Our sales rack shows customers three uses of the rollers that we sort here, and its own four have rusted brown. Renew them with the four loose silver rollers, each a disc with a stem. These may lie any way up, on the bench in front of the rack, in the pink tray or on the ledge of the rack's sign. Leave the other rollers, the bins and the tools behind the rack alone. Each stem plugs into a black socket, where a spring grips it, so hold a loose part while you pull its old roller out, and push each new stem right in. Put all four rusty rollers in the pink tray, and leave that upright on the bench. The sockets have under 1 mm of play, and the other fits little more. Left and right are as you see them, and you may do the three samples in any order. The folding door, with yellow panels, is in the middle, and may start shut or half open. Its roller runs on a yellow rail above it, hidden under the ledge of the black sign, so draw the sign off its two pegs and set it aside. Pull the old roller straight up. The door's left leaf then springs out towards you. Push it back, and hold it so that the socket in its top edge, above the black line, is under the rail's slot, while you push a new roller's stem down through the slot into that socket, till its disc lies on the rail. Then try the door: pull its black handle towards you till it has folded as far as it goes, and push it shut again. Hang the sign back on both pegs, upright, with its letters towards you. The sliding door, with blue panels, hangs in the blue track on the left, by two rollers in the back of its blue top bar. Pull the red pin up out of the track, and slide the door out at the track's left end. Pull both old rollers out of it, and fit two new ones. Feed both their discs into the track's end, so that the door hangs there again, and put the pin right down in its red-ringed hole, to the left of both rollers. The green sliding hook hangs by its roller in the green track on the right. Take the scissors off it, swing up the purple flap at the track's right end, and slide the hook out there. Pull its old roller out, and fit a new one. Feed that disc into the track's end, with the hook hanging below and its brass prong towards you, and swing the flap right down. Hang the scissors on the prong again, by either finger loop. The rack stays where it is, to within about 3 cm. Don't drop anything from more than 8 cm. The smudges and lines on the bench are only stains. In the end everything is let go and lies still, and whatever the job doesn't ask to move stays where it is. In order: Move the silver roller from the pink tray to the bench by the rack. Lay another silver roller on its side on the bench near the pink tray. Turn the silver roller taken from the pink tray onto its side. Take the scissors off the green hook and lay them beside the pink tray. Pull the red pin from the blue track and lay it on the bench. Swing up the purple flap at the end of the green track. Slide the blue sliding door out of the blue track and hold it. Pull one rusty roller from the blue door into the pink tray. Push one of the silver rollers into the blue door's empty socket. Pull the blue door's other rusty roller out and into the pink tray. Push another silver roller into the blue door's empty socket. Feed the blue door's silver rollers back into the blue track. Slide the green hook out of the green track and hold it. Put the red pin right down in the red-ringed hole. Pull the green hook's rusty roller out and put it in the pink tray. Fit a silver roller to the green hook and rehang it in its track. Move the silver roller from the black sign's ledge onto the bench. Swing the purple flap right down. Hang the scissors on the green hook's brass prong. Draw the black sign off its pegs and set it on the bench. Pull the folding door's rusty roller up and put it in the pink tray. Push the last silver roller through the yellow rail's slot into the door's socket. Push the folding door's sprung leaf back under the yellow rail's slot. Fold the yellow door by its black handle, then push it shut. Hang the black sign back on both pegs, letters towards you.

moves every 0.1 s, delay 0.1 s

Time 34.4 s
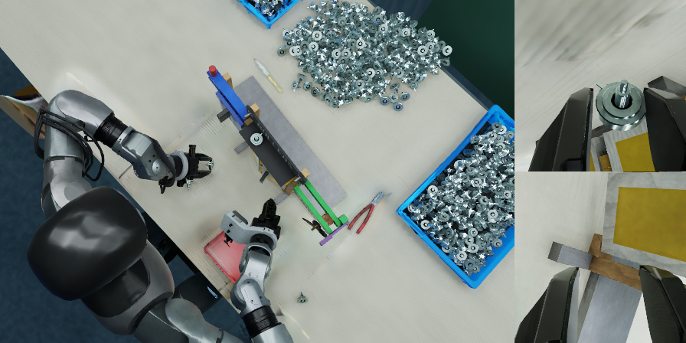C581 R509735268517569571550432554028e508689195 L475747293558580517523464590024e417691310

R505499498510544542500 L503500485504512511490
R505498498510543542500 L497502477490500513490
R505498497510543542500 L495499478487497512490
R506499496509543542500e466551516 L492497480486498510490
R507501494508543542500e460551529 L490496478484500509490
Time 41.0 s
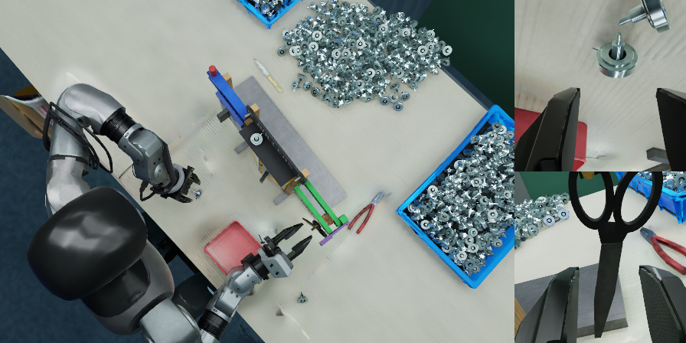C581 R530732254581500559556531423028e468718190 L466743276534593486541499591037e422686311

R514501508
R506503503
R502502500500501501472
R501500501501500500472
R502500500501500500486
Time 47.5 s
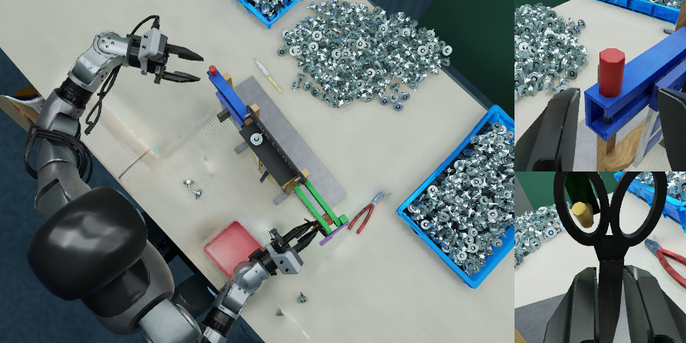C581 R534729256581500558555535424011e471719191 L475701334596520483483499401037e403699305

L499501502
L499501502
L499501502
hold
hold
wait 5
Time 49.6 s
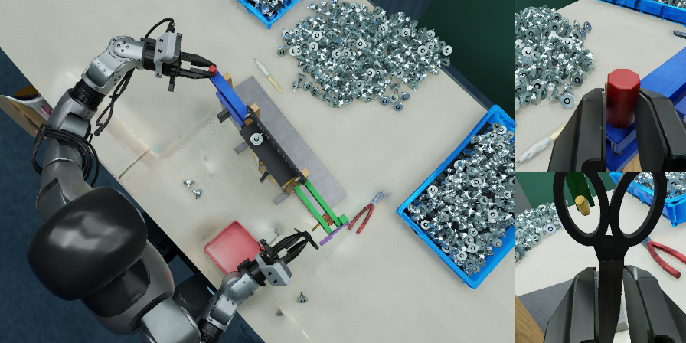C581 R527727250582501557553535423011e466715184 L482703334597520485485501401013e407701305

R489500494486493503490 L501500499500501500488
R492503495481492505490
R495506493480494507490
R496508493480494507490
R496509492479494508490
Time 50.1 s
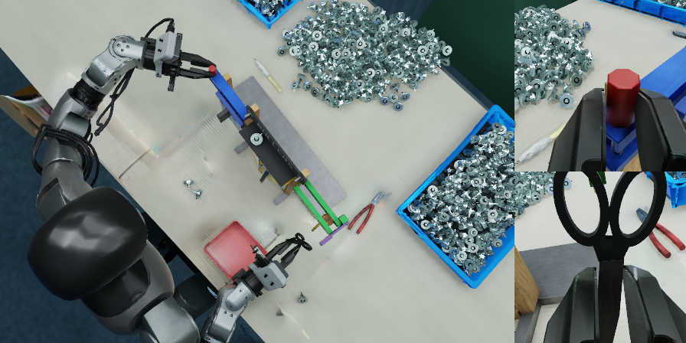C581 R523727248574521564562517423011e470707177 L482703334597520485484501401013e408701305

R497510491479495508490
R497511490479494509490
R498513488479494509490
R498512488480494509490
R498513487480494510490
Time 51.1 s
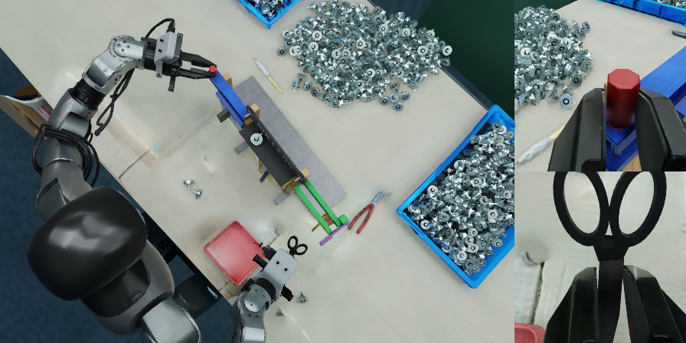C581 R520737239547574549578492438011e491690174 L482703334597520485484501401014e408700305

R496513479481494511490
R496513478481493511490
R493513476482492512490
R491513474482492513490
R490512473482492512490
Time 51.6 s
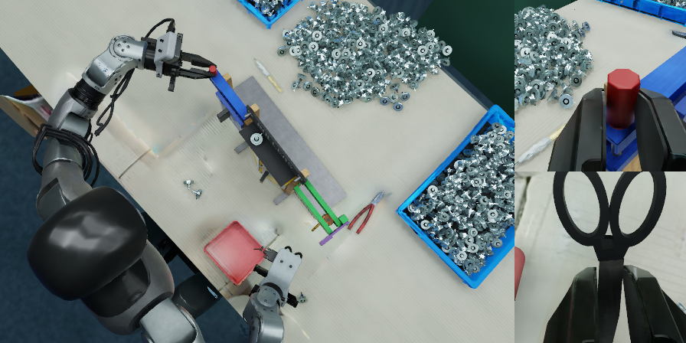C581 R517742230527591532588490453011e498683178 L482703334597520485484501401013e408700305

R489511473482492512490
R487510470482491512490
R486509468482491512490
R487507468483491510490
R490506472486492508490
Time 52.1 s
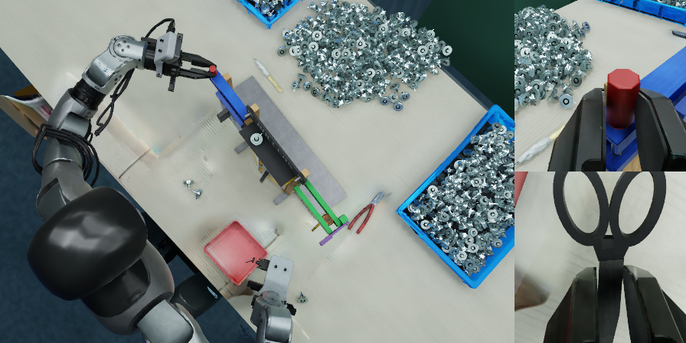C581 R510745221508599513595496469011e501679181 L482703334597520485484501401013e408700305

R492504476488494507490
R497502485492497504490
R501506491496499501490
R502510495e501502501
R504511497e501503502
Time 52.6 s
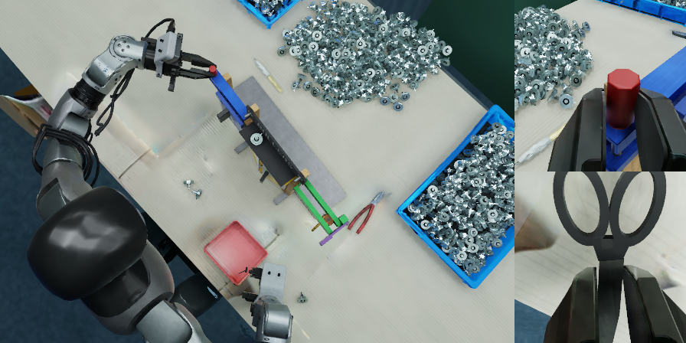C581 R507747214499600502598501478011e502679182 L482703334597520485484501401013e408700305

R504507498
R505506497
R505506498
R505507498
R505507498
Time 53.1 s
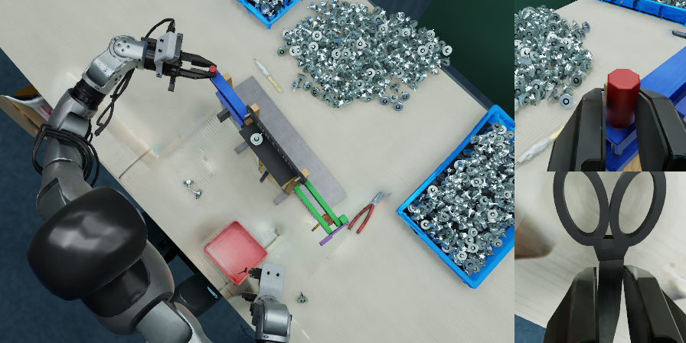C581 R506751214499600501598501478011e502681182 L482703334597520485484501401014e408700305

R505506498
R505505499
R505502499
R504501498
R504500497499502499516
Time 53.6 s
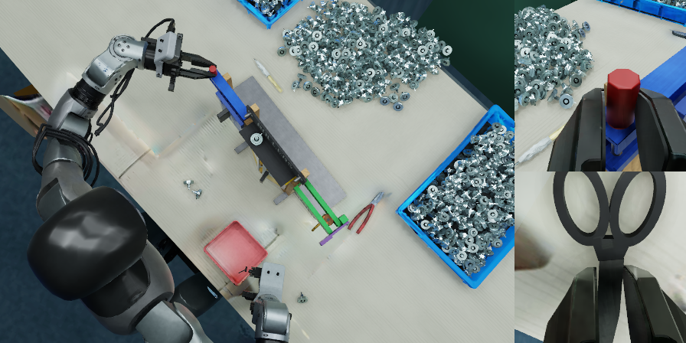C581 R506752214499600502598501478011e502682182 L482703334597520485484501401014e408700305

R504500497499502499516
R504500497499502499512
R505500497
R505500497
R504500497
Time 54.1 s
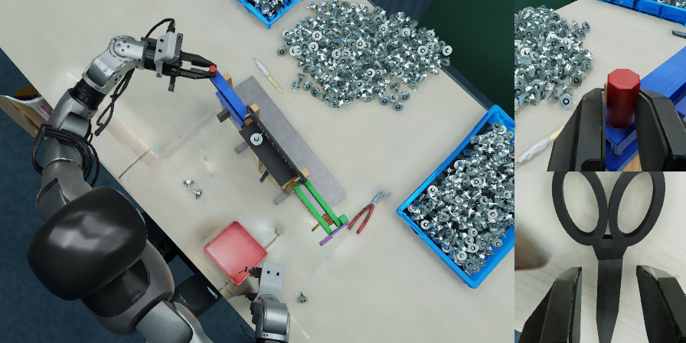C581 R507753214500600501598501478026e502682182 L482703334597520485484501401014e408700305

R504500497
R504500497
R504500497
R504500497
R504500497
R504500497
R504500497
R504500498
R502500499
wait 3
R501487500 L500490500
R501475500 L500480500
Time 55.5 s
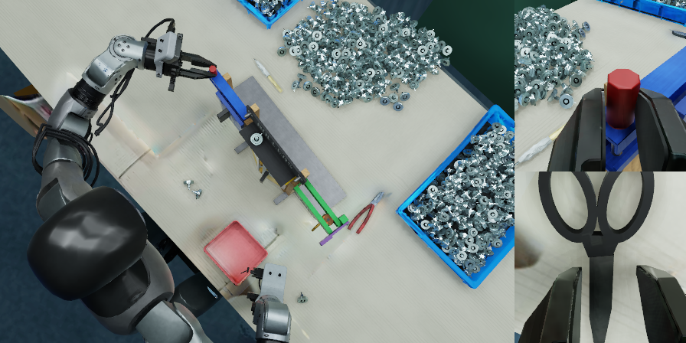C581 R508752213501600501597500476026e502681182 L482703334597521485484501401014e408700306

R504473514506503496474 L500470500
R507478528512505491474 L500465500
R510484534518507489488 L500470500
R511487531519507488500 L499476500
R512488530520506487500 L497487500499498507490
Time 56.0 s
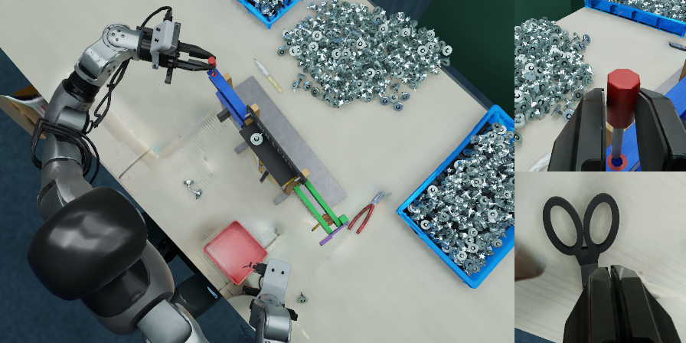C581 R510744219511599511595493469000e501675181 L483692334596521484484502401014e409694308

R513487533521505486500 L497493501500496515490
R514488529521505486500 L496500501499495521490
R515488526521505486500 L495507501498495523490
R514488523520505486500 L491512504498494524490
R514487522520504486500 L489514506498493525490
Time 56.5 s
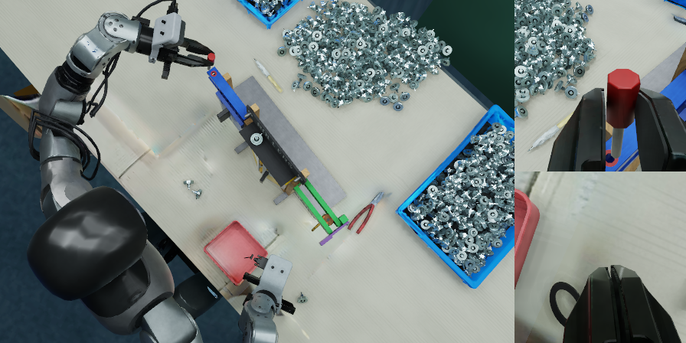C581 R514740230531587538589488456000e494680175 L482688333589545489487500401014e412684311

R512487520519504486500 L486518508498493525490
R511487519519504486500 L484521509498492525490
R510486518519504487500 L481526511497492525490
R508487516519504488500 L479528512497492524490
R508485514519503489500 L476534511497493523490
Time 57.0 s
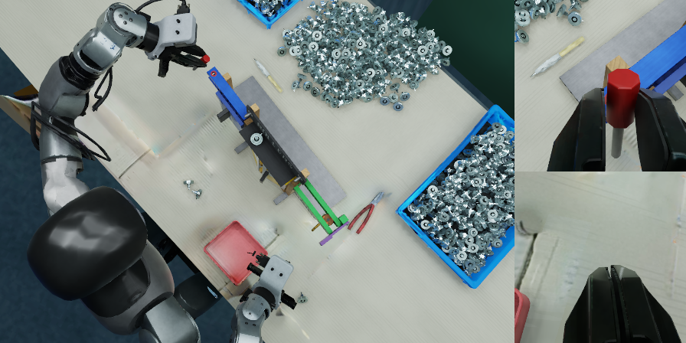C581 R520735237550565557581486444000e486689171 L476694335568573494495496400014e416676312

R507484513518503489500 L474538511498493523490
R505489509512502492500 L480527509499495516490
R504489508511501493500 L481525509499495513490
R504488507512501493500 L480529508499496513490
R504486508513502492500 L479531508499496514490
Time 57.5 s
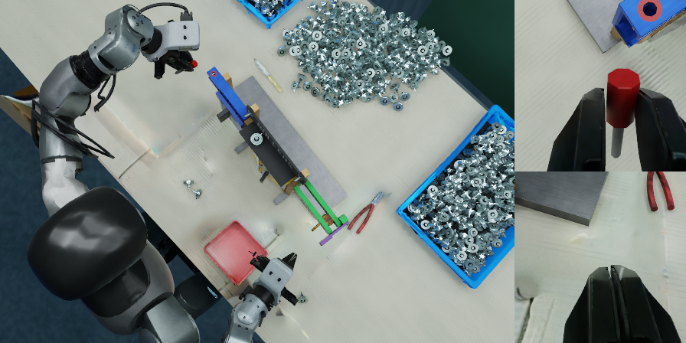C581 R523731241560547565577488438000e479694170 L468707338549587495502493400014e418675312

R504485507513502493500 L478531507500496514490
R504484507513502493500 L478533507500496515490
R505482506513502493500 L478534506500496515490
R505481506513501493500 L478534506500496515490
R505479506513501493500 L477534506500496516490
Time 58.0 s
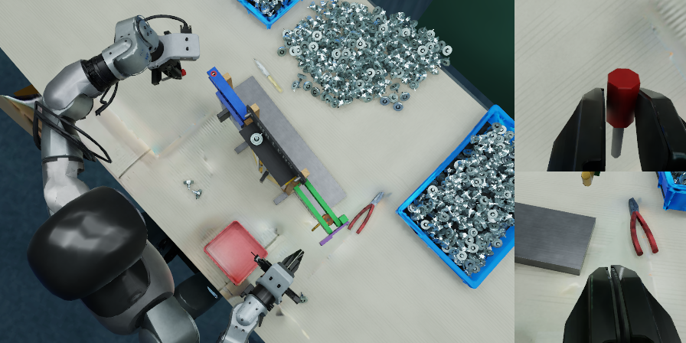C581 R526725243567528569573492432000e475699171 L459722340528596495508493401014e418679312

R504481505512501493500 L479530506501496514490
R503481504511501494500 L479531505501496516490
R503481504510500494500 L478533504501495517490
R502483504508500495500 L480528504501496515490
R502485502507500496500 L479525505502495514490
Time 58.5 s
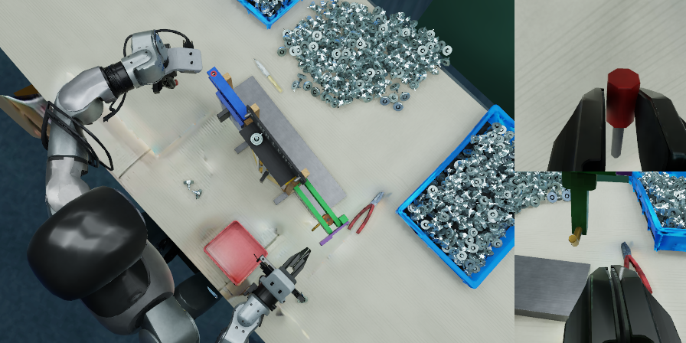C581 R529717244571510570570498429000e473702172 L451738340503600495513495401014e422684312

R501487502506500497500 L482523504502496514490
R501488502505500497500 L483521503501496513490
R501490502504500498500 L485515504502496511490
R500491502504500498500 L489513505502497507490
R500491501504500498500 L493512504502498503490
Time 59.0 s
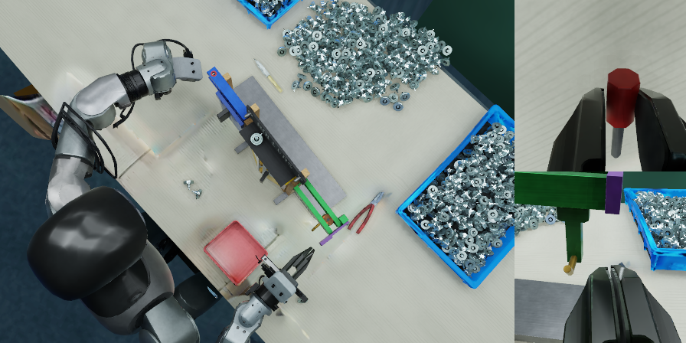C581 R530713244572504569570499428000e472703173 L446746340488599495517497401014e427689311

R500492501504499498500 L494511504
R499493502503499499500 L497505503
R499495502 L499504502
R499495502 L499505502
R498495502 L498507502
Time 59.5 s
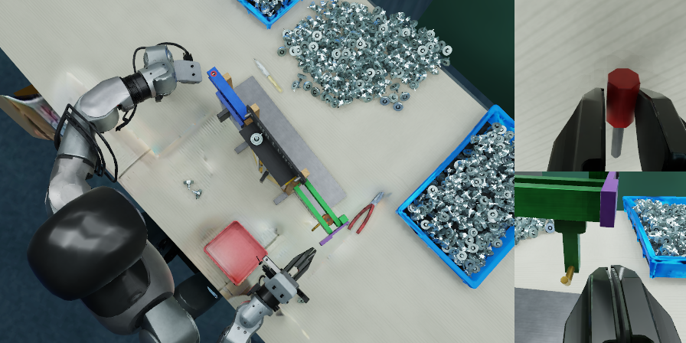C581 R531712244572502569569500428000e472703173 L445750340487599497517499401014e428691310

R498495502 L498507502
R498495503502499499500 L498506502
R498496502 L499504501
R498496502 L498502501
R498497502 L498501501
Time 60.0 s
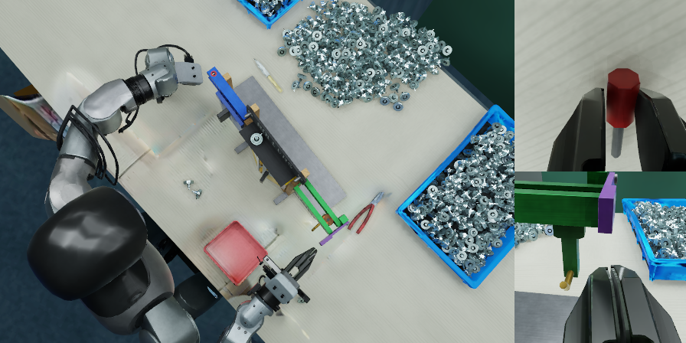C581 R531712244572501569569500428000e472703173 L445752341487599497517499401014e429692310

R498497502 L498500501500499501515
R498497502 L498500501500499501515
R497497502 L498500501500499501511
R498497502 L498499502
R498497502 L498499502
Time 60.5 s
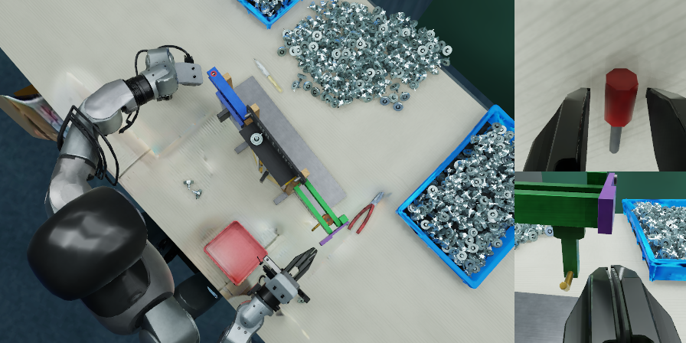C581 R531712244572501569569500428000e472703173 L445753340487599496517498402027e429693309

R498497502 L498499502
R498497501 L498499502
R498497502 L498499502
R498497502 L498499503
R497497502 L498499503
R497497501 L498499502
R498498501 L498499502
R498498502 L498499502
R498498501 L498499502
R498499501 L498499502
R498498501 L498499502
R498498501 L498499502
R498498501 L498499502
R498498501 L498499502
R498498501 L498499502
R498499501 L498499502
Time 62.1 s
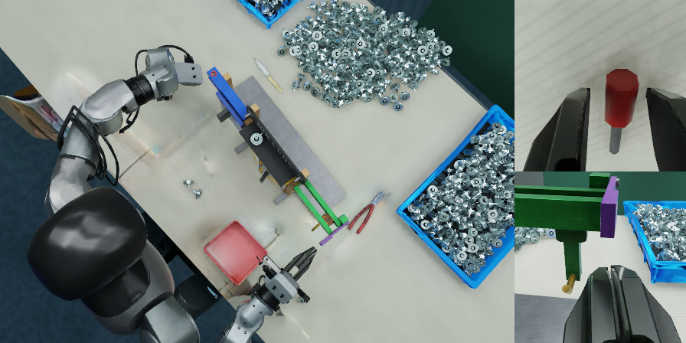C581 R531711244572500570570500428000e472703173 L445753340487599496517498402027e429693309

L499499502
L499499502
hold
hold
hold
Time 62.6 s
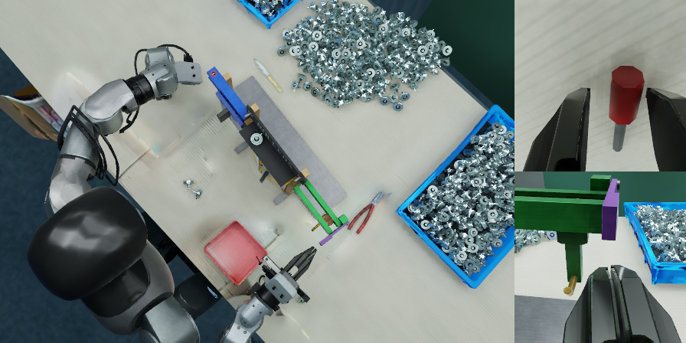C581 R531711244572500570570501428000e473703173 L444752341486599497518499402027e428692310

R508501508 L500486500
R516501515500501499500 L500472500
R514494511498501501500 L501474499500501492500
R507487502496502504500 L502485498500503485500
R503476499496501505500 L507491496500503478500
R504470500496501505500 L514491495500504475500
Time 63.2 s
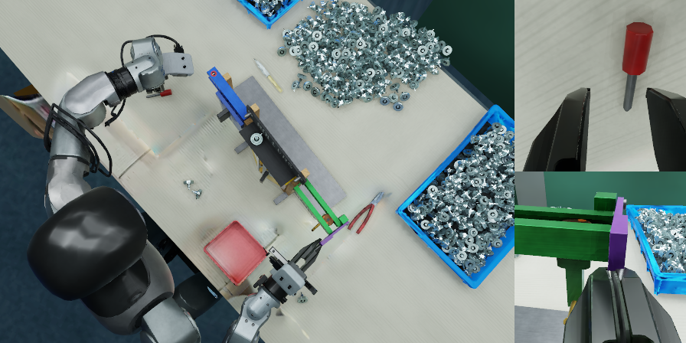C581 R534707248571502570570499429000e479703175 L442744342495600499518499402027e420688311

R507471503496501505500 L517488495501503474500
R510473505496501506500 L519486495502502474500
R515476508496501506500 L520485493504500473500
R518479510495501506500 L521483493504499473500
R521485509496502505500 L524480492505498473500
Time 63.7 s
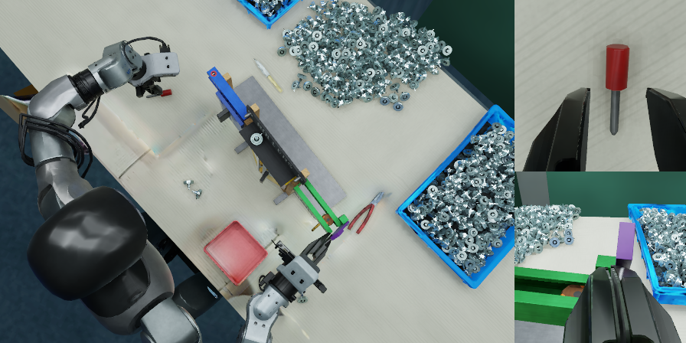C581 R538694253569513571572499430000e491693176 L444742340530595502517496402027e404688308

R522491507496503505500 L525478492506498473500
R522495505496504505500 L525477489507497474500
R521498506496504505500 L527475489509496474500
R516500501497504504500 L530472488510494474500e479514482
R511502497498503502500 L530471488510494474500e482522481
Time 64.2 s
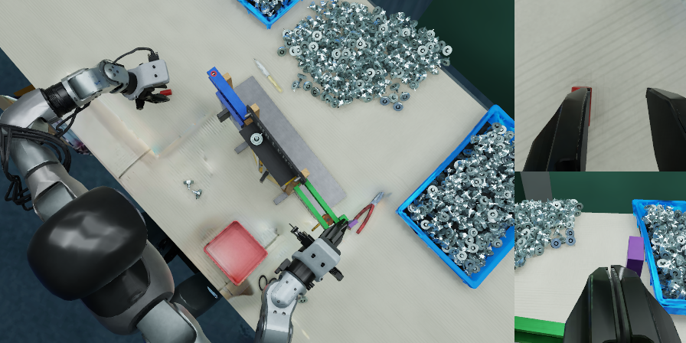C581 R543691258568520570572501430000e499688180 L451738334558580513523498403027e392690301

R504501492499503500500 L529470487511493475500
R500498490500503499500 L525471487512492478500
R497496488500503499500 L525473483512492479500
R496495489 L523475481512492480500
R496494492 L522476479512492481500
